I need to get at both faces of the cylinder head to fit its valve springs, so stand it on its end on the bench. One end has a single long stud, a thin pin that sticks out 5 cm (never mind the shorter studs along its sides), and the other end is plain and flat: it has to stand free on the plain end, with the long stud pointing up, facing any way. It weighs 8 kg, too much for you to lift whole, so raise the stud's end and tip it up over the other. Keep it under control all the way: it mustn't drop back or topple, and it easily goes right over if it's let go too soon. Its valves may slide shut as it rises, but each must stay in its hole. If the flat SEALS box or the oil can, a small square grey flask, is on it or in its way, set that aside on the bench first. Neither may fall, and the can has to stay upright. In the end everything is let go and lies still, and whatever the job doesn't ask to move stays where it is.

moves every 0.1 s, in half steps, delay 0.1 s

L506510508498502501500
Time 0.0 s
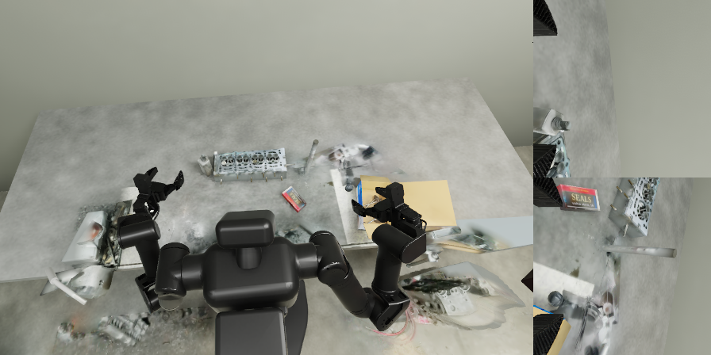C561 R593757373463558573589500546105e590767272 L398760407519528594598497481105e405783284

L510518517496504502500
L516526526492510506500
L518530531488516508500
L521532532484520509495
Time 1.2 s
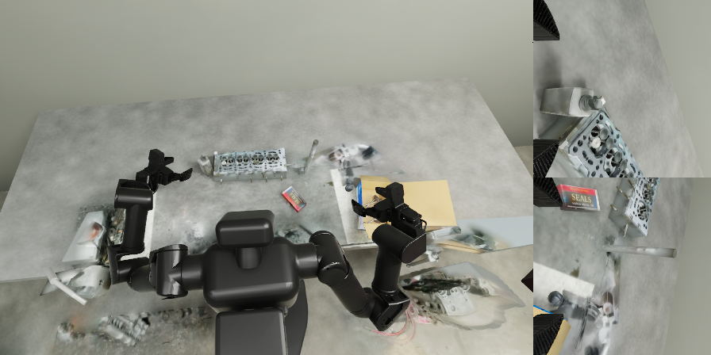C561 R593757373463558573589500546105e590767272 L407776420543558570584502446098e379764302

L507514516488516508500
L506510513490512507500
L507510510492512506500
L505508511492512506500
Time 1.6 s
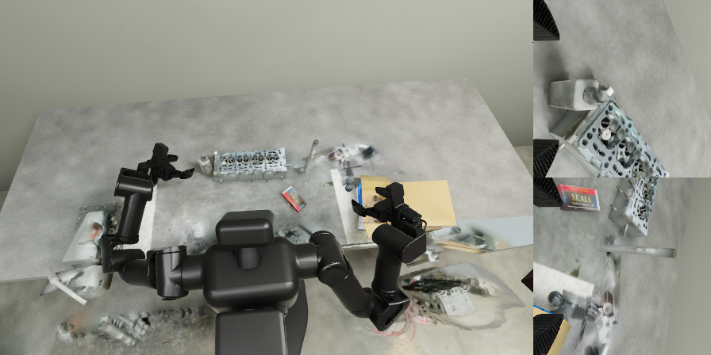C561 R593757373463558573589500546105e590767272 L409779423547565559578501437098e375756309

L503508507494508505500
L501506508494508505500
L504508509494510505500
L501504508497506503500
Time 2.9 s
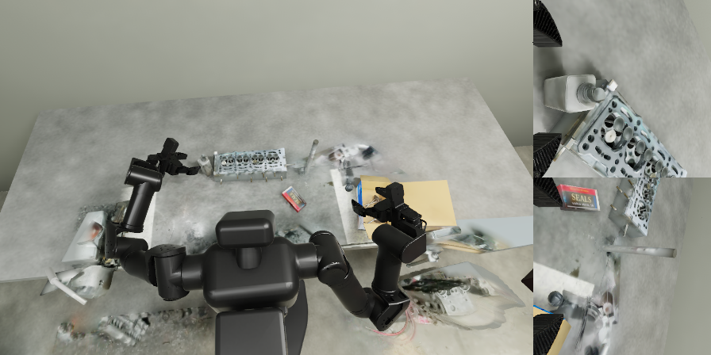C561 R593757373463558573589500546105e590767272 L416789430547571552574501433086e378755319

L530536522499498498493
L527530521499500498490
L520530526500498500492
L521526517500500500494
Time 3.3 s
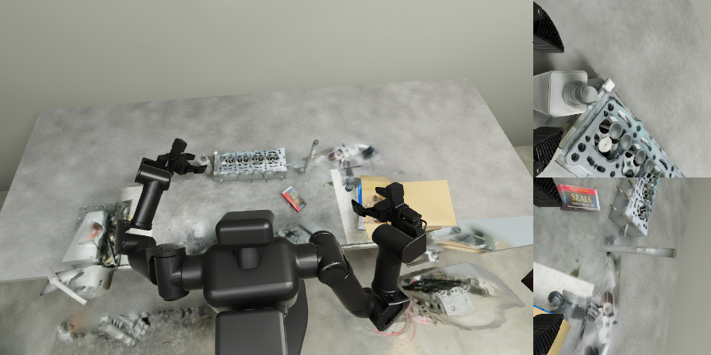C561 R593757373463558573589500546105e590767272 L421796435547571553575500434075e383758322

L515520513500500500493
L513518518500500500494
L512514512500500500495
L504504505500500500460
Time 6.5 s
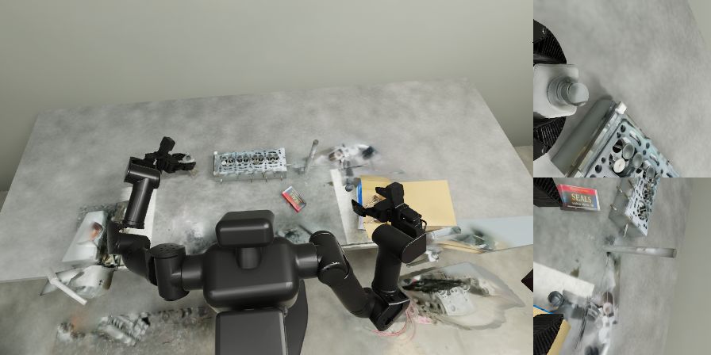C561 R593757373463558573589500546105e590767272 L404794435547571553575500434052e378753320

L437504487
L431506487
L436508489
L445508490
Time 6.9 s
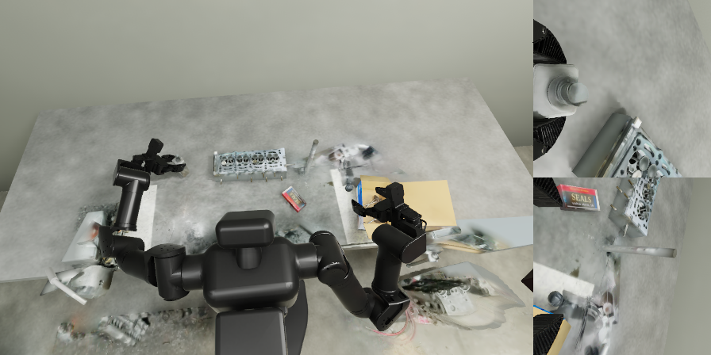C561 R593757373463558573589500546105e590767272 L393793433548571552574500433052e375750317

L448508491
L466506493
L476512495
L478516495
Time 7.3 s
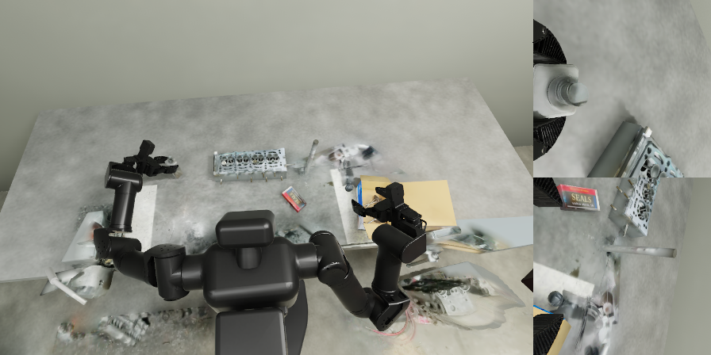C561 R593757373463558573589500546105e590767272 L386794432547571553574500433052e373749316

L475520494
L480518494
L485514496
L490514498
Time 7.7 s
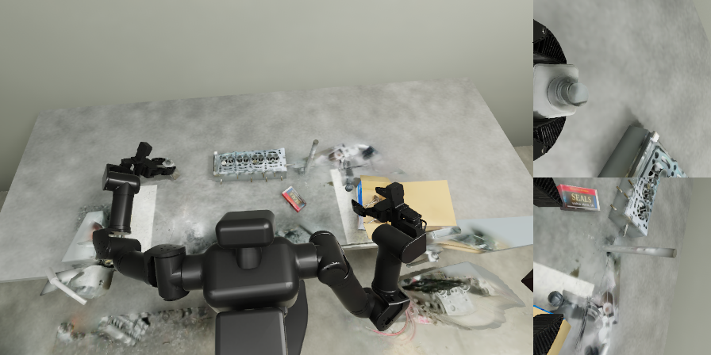C561 R593757373463558573589500546105e590767272 L383797431547571553575500433052e373749316

L493518499
L497520497
L500520496
L499514498
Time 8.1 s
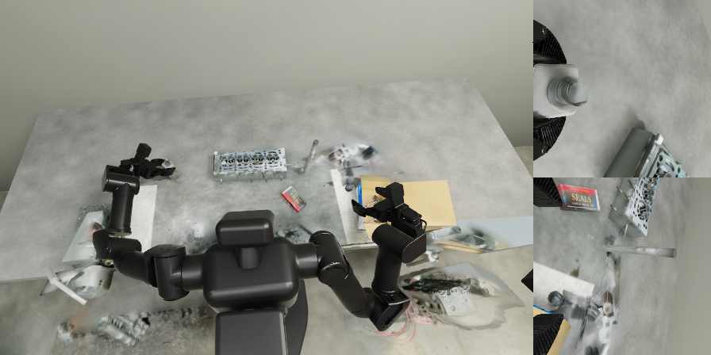C561 R593757373463558573589500546105e590767272 L382799431547571553575500433052e373749316

L500510500
L500506500
L500504500
L500504500
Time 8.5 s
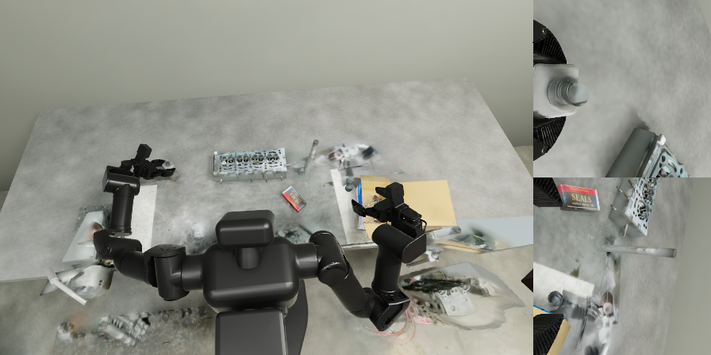C561 R593757373463558573589500546105e590767272 L382800431547571552575500433052e373750316

hold
hold
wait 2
R488500503503496497500 L500500500500500500530
R479498507504494494500 L500500500500500500530
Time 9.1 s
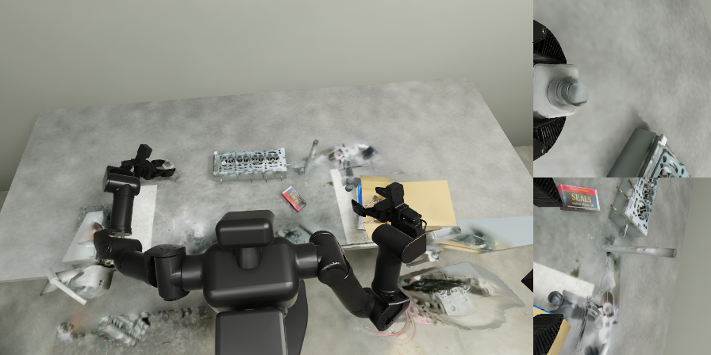C561 R592757373463558573589499546105e589768272 L382800431547571552575500433054e373750316

R471498509505492491495 L499500498500500500526
R471498509507492490495 L498502496500500500511
R471498509507492492500 L498500495
R475498509506492493500e497498493 L498500495
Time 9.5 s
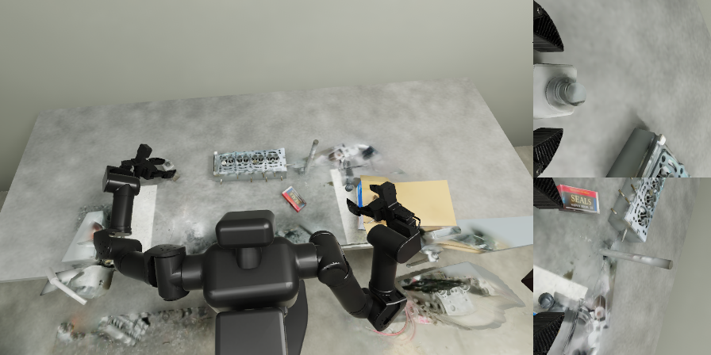C561 R588757374462557573586493550102e588768272 L382799431547571553574500433080e373750316

R474498510506492493495e500496491 L496496495
R473500508505492491495 L495494494
R470500507505492491500 L495492494
R468500508505492491500 L497492493
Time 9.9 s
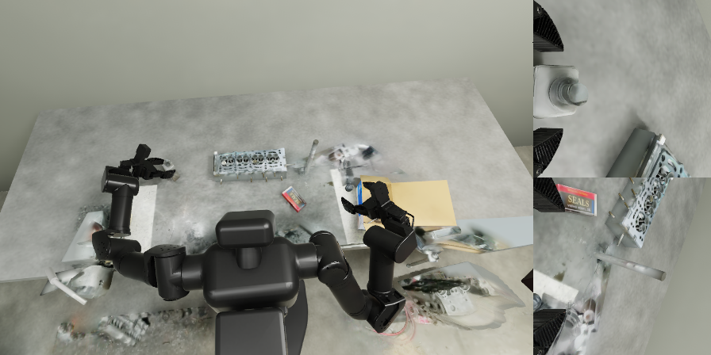C561 R582756376461556573583486555097e587769270 L381798430547571553575500433080e373749315

R471500509505492491500 L497492493
R476500506504494494500 L497494493
R477500508504494494495 L494492492
R474502510505492491495 L493488490
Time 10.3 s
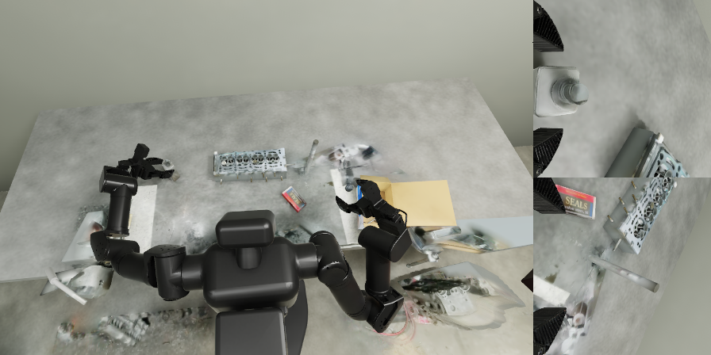C561 R577756378461556573579480558095e587769270 L380797429547571553575500433080e372748314

R472502511507492490500 L491484489
R471502509507492490500 L492484488
R469504510507492490500 L492484488
R473504508505492491500 L493486490
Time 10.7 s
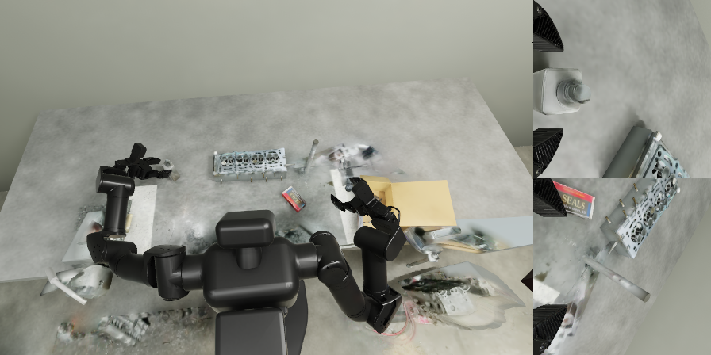C561 R572756380461555574574472561091e586769269 L379793428547571553575500433080e370747313

R473504508505492491495 L492484488
R474504512507492490495 L492480486
R470506511507492490500 L489476485
R470508511505494491500 L490476487
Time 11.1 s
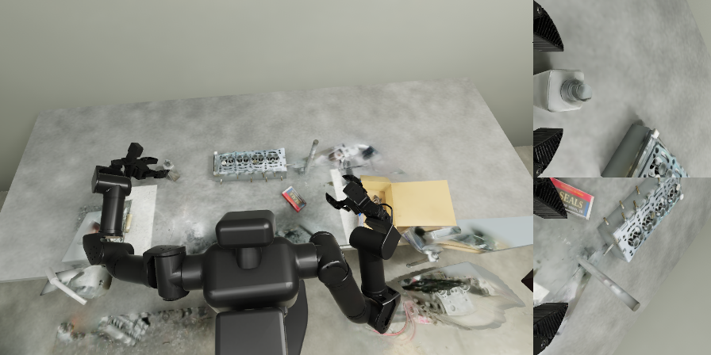C561 R566757383460554574568463563086e586768268 L377789425547571553575500433080e369745311

R469506510506492489500e511486491 L489478485499502498500
R474504510505492491500e512486492 L492482488
R475510509505494491494 L491482489502502499506
R474510512507494490494 L492482488502502499506
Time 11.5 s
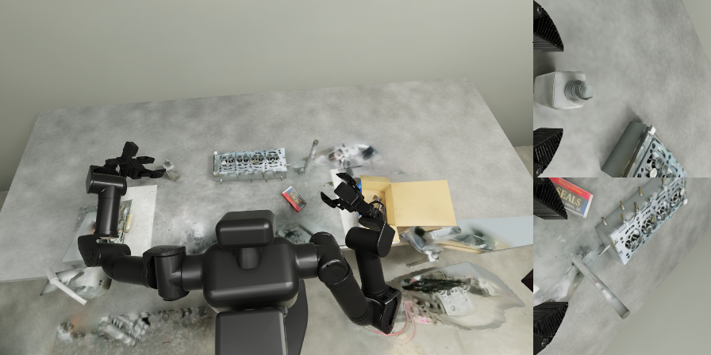C561 R562758385461554575564457564086e587767267 L375785424548570553574500433081e367743309

R470512511506492489495 L491480489501502497500
R470512511506492489500 L492480488501504497500
R470512511506492489500 L491480489
R475510509503494492500 L491484491502502499500
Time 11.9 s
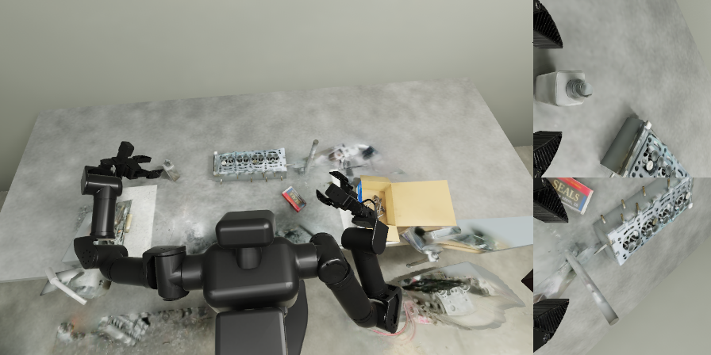C561 R557760388462553576556448564080e589764266 L373780421550569553573500431086e366741308

R475510509505494491495 L494488492
R477512513507496490495 L495490494501504497500
R474516512507494490500 L495488494
R473516512507494490500 L495488494501502497500
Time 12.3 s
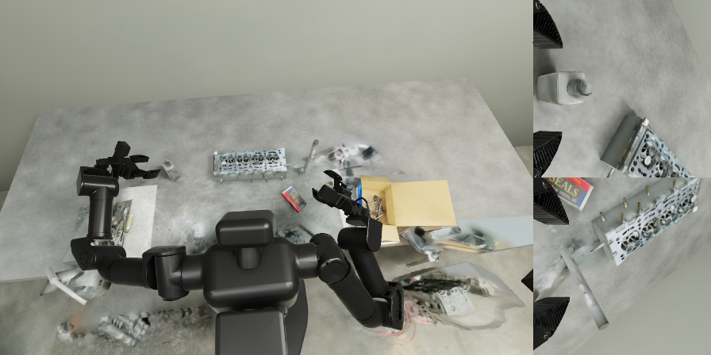C561 R553761390463552577551442563077e592762266 L372778420551568552571500430086e365740307

R475518513506494489500 L495486494
R478516510505494491500 L495490494502502499500
R481518511505496491494 L498496495
R484520514505498491494
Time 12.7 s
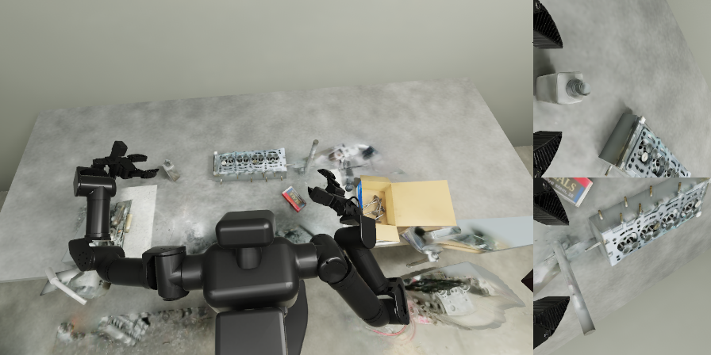C561 R549763393465550579545435561075e595760267 L372776420553567553570501429086e365740306

R480522514504496489500
R480522514506496489500
R480522514506496489500e509498516
R481522511505496491500e504504514
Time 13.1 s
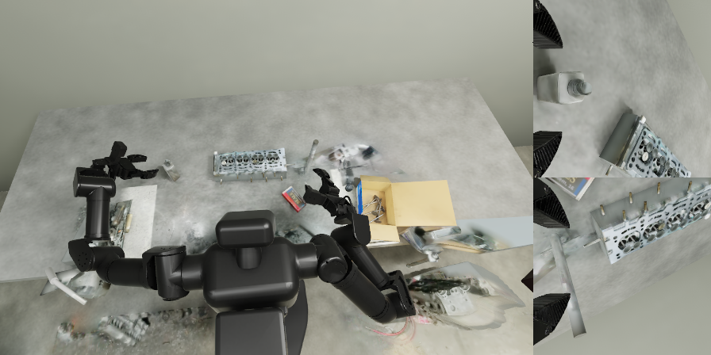C561 R546767397468549581538428558070e599757271 L371776419553567552570500429086e365740306

R480522514506496493495
R485522516507498490495
R485524516506498489500
R482524515507498490500
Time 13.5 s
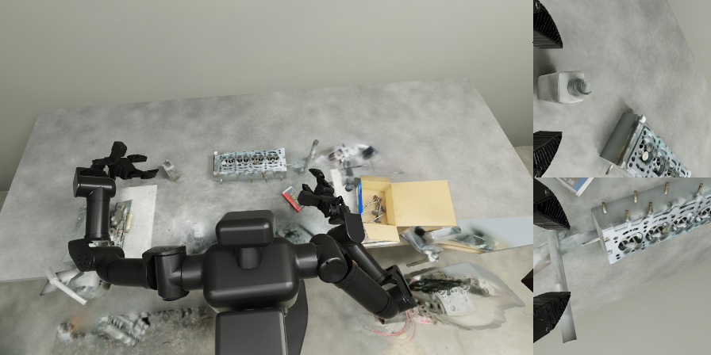C561 R543770400470547583533423555066e601757273 L371776419553567552570500429086e365740306

R482524515507498490500e503508521
R484526514507498490500e498510521
R485526516507498490495
R488526517507498490495
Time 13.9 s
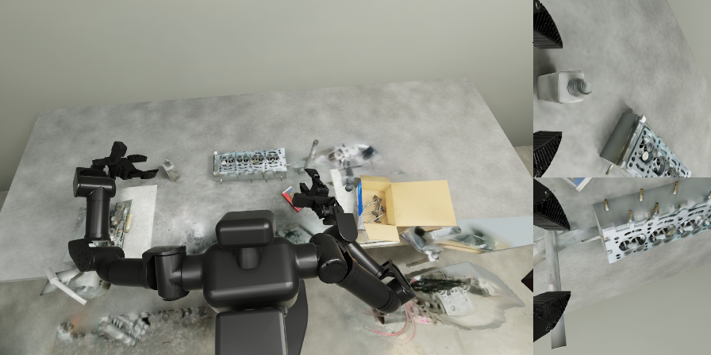C561 R540775403472544585526418551065e602758278 L371776419553567552570500429086e365740306

R490526516505500491500
R490526516507500490500
R488524517507500490500e490518516
R490528516507500490500e486520513
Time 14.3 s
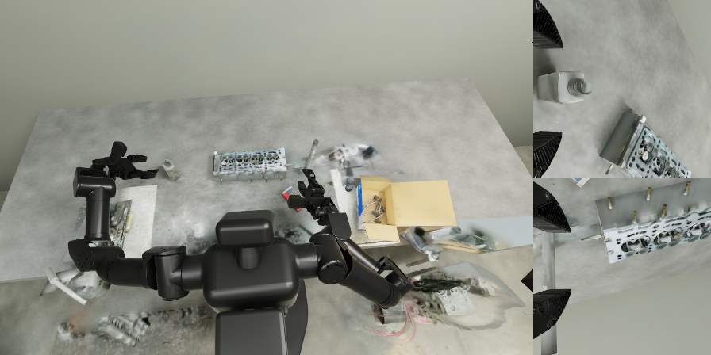C561 R539779406475541588520414546061e603759282 L371776419553567552570500429086e365740306

R490520511504500494500
R492520510504500494500
R493522514506500493500
R494528516507500492500
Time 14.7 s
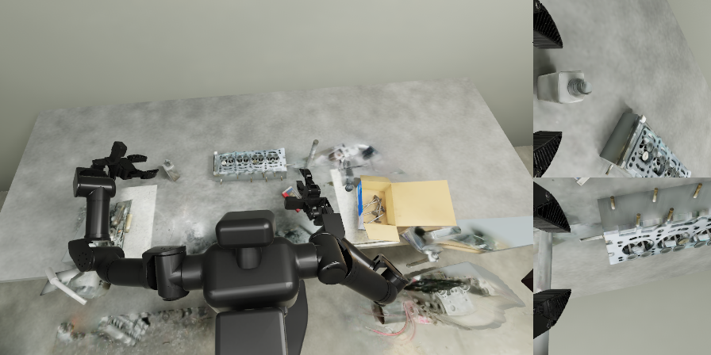C561 R537783409478539589516411543061e601762285 L371776419553567552570500429086e365740306

R494526516507502492500
R493528514507502492500
R491526515507502492500
R492524512506500493500
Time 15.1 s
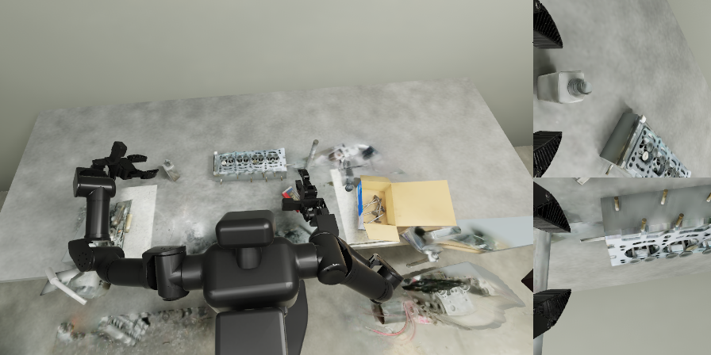C561 R536788412481535592511408537061e598765287 L371776419553567552570500429086e365740306

R494520511504500494493
R497518512504502494493
R497518512505502496495
R498516510505500496500
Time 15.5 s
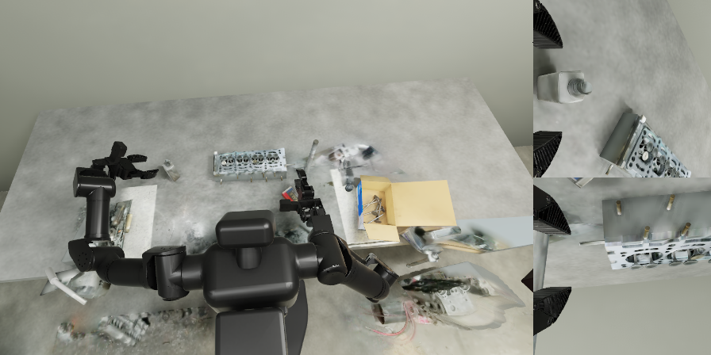C561 R535792415483532593507406534056e596767288 L371776419553567552570500429086e365740306

R497514508504500494500
R497512508
R497514508503502497500
R499510507
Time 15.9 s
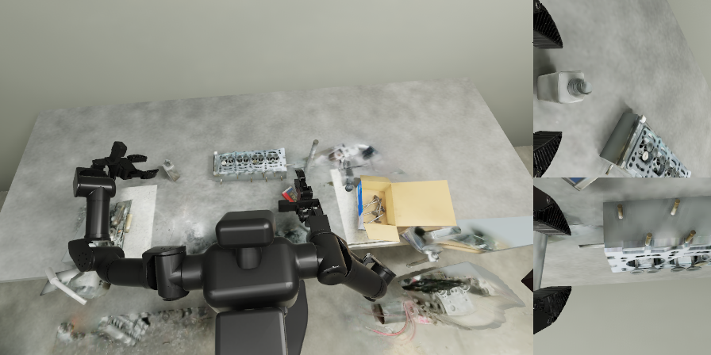C561 R535794416485531594504405532055e594769289 L371776419553567552570500429086e365740306

R498512505504500498500
R498506505
R497510503501500497500
R497506503
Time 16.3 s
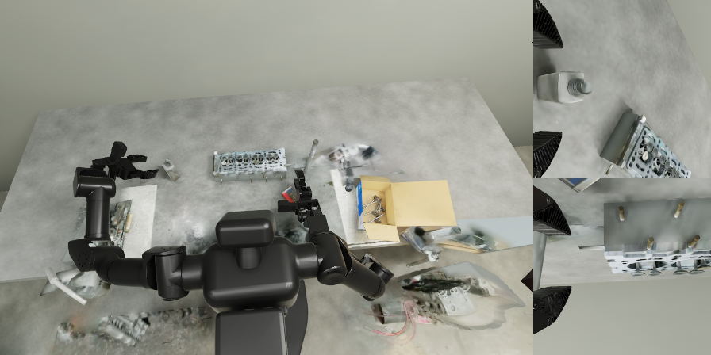C561 R535796418486529595502404529055e593770290 L371776419553567552570500429086e365740306

R497508503501500497500
R500506504
R499504503502500499500
R499504503502502499500
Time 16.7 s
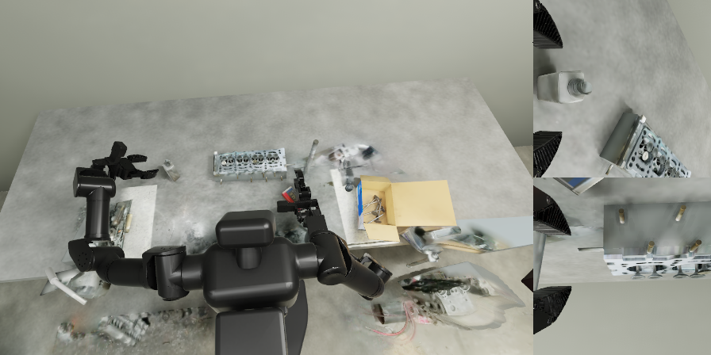C561 R535797418486528595501404529055e592771290 L371776419553567552570500429086e365740306

R497506503
R497506503501500497500
R499504503
R499504503
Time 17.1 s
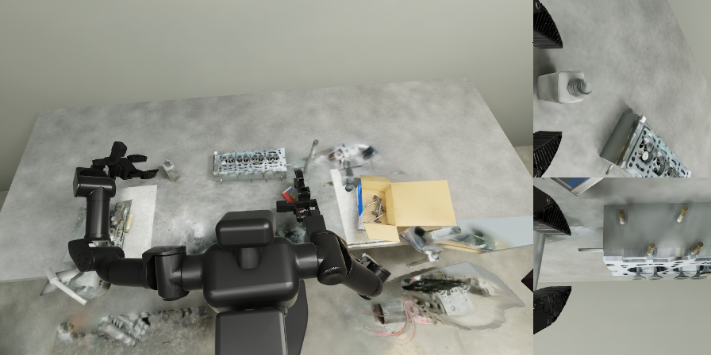C561 R535798419487528595500404528055e591772291 L371776419553567552570500429086e365740306

R499504503502500499500
R499504503
R497506503502500499500
R497504503
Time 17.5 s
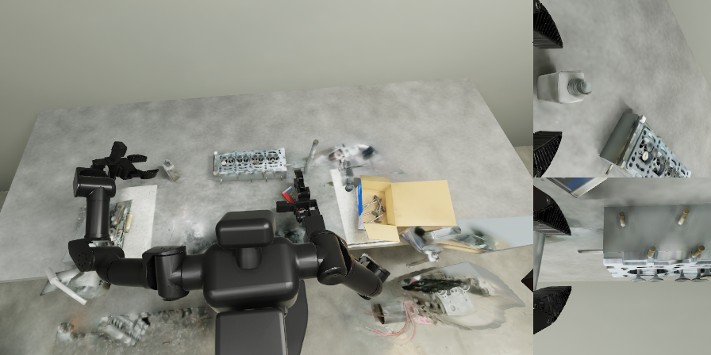C561 R535799419487527595500404527055e591772291 L371776419553567552570500429086e365740306

R497504503501500497500
hold
hold
hold
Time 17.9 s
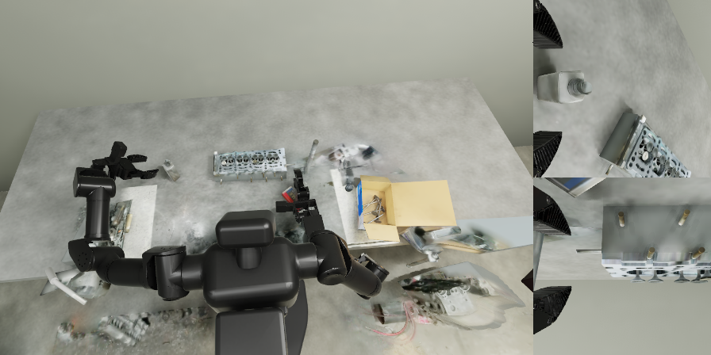C561 R534799420487526596499404526055e590772292 L371776419553567552570500429086e365740306

hold
R498508510500500500494
R496512520500500500494
R496510520500500500495
R496508520503500501490
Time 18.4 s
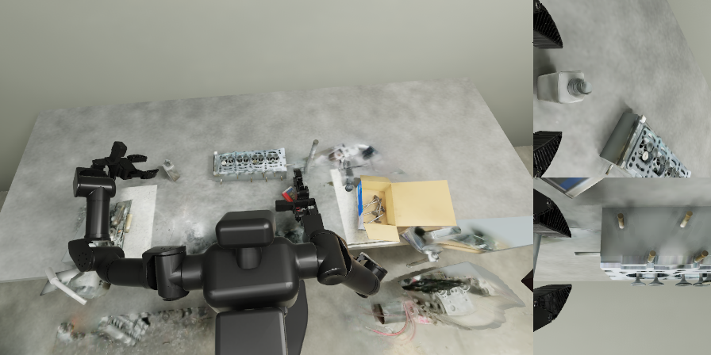C561 R534801422488527596498404527050e589773293 L371776419553567552570500429086e365740306

R493512523501500502491
R494514525500500500493
R494512527
R495510522
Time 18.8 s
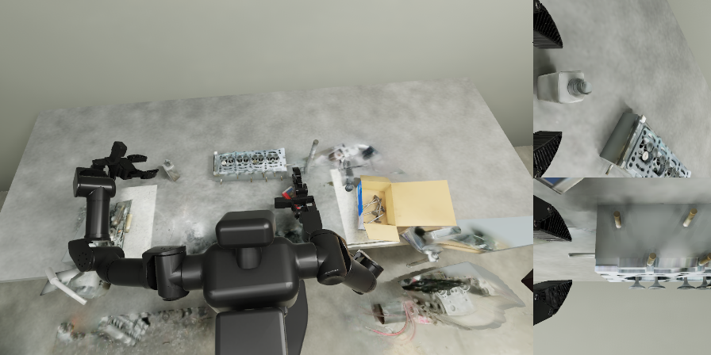C561 R533804427488526596498403526041e587775297 L371776419553567552570500429086e365740306

R495510522500500500491
R494512525500500500491
R494512525500500500493
R494510525
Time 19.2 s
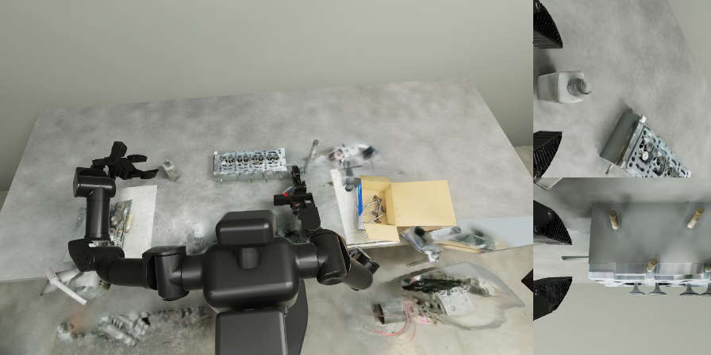C561 R532806432488526596498404526033e584777300 L371776419553567552570500429086e365740306

R495508522
R496508520
R496506515
R495506513
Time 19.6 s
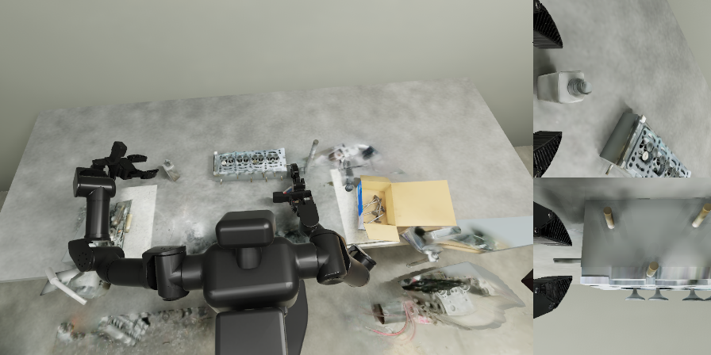C561 R531808436488526596498404526032e582778303 L371776419553567552570500429086e365740306

R496504515
R496504515
R497502512
R496504511
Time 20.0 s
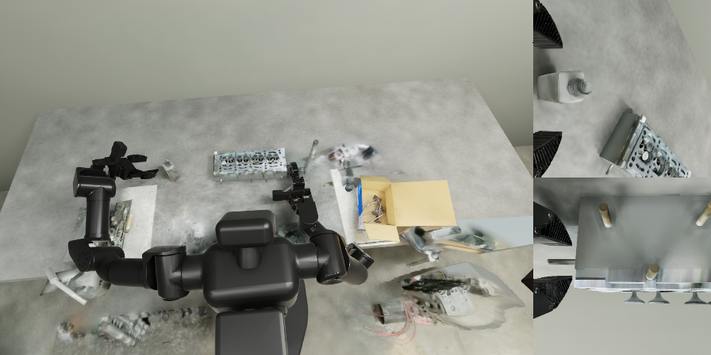C561 R531809438488526596498404526032e581778305 L371776419553567552570500429086e365740306

R496504511
R498502510
R497502508
R497502508
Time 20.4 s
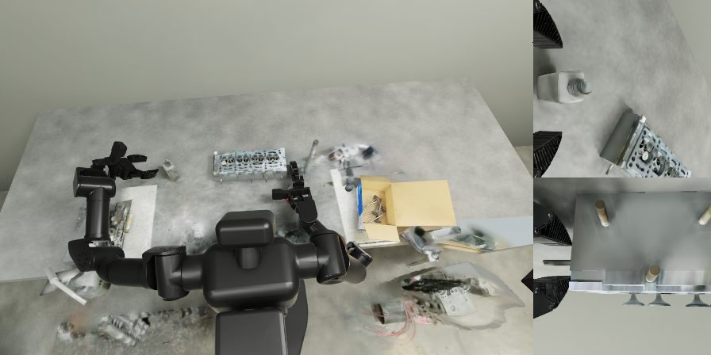C561 R531809440488526596498404526032e580779306 L371776419553567552570500429086e365740306

R496502506
R498500505
R497500503
R498500505
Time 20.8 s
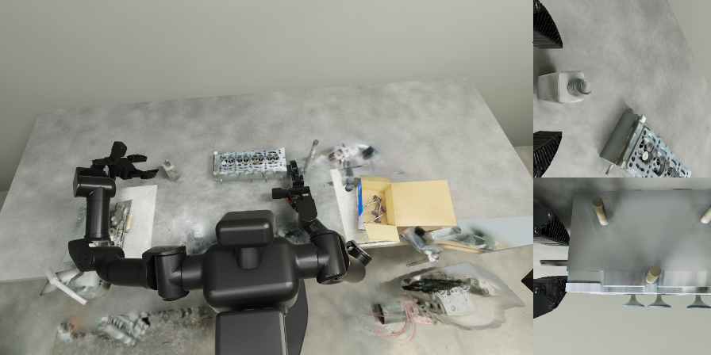C561 R531810441488526596498404526032e579779307 L371776419553567552570500429086e365740306

R498502505
R498500505
R497500503
R495500504
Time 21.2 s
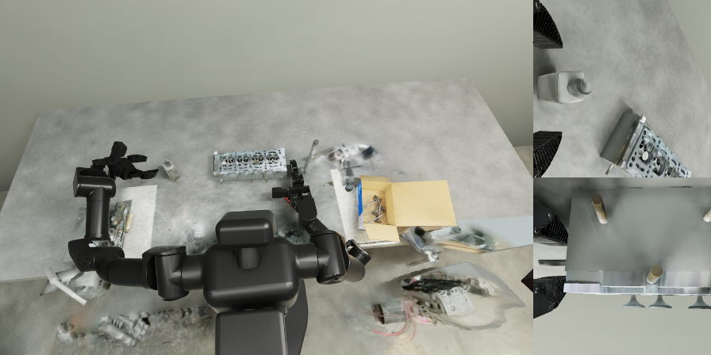C561 R531810442488526596498403526032e579779308 L371776419553567552570500429086e365740306

R498502505
R498502505
R498502505
R498500505
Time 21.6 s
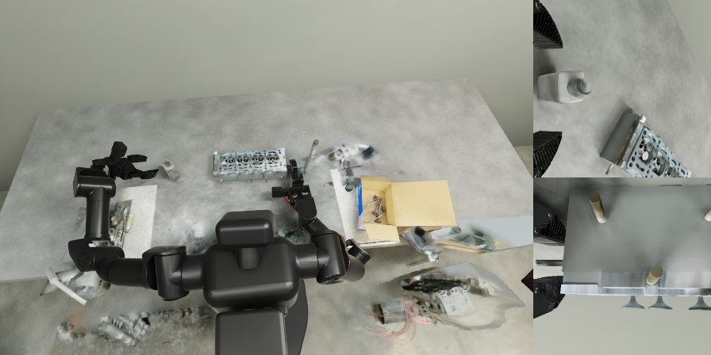C561 R530810443488526596498404526032e579779309 L371776419553567552570500429086e365740306

R498500505
R497500503501500502468
R498500501501500502468
R498500501500498500478
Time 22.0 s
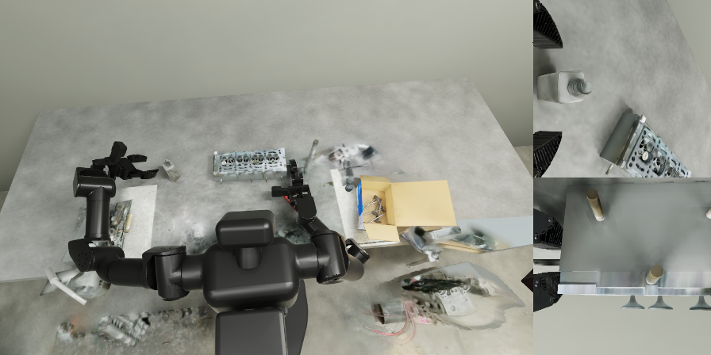C561 R530810444488526596499403526015e578779309 L371776419553567552570500429086e365740306

R499502498498500501494
R499502498498500501494
R500502500500500500494
hold
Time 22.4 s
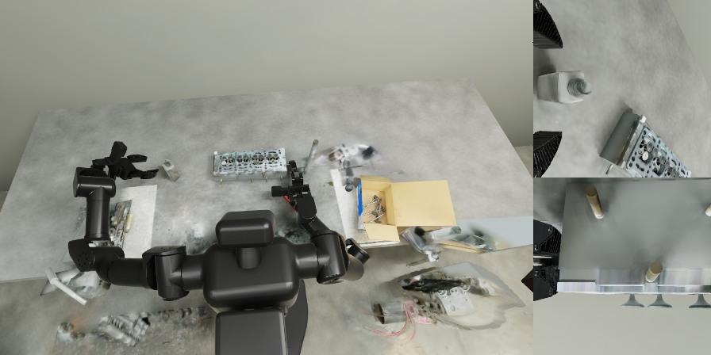C561 R530810444488526596499403526007e578779309 L371776419553567552570500429086e365740306

hold
R500498500
R501496502
R499488503503500501494
R498482505504500500494
R499476507507498501494
R498468510507498501494
R498462510509500500494
R497456512509500500494
R497448512511500500494
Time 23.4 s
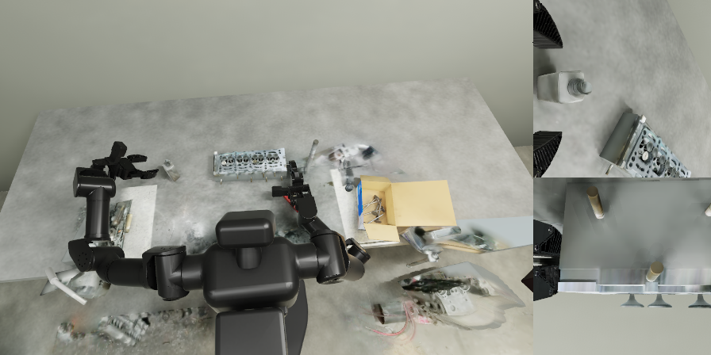C561 R530810444487526596499403526007e579779309 L371776419553567552570500429086e365740306

R495442513513500499494
R496434515514500498494
R494426516515498495494
R493418519517498494494
